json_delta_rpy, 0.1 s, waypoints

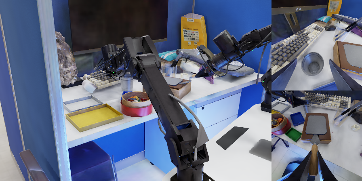R 282 -202 110, 74 15 -66, 21 -98 1, 17. L 578 -59 92, 41 -83 -37, -90 -44 -1, 87. Camera -255 759 450, 64 -68 -36, -73 -69 0

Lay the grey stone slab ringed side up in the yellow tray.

{"right": {"position": {"x": 10.3, "y": 0.1, "z": 28.5}, "rotation": {"roll": 0.3, "pitch": -0.7, "yaw": -0.8}, "grip": 0.00}, "left": {"position": {"x": -25.4, "y": -5.2, "z": 26.1}, "rotation": {"roll": -0.1, "pitch": -9.9, "yaw": -3.4}, "grip": 0.98}}
